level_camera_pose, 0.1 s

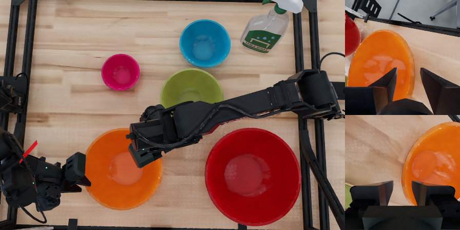R -29 813 60, -27 95 -15, -83 -31 -46, 34. L -232 813 -40, 64 71 -29, -76 52 -40, 35. Camera 929, 1 98 18, 100 -1 0
R493703265473595485417469454034 L442703240564571471424552460035

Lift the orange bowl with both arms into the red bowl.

R492709264473595485417469454026 L445708239564571470424552460026
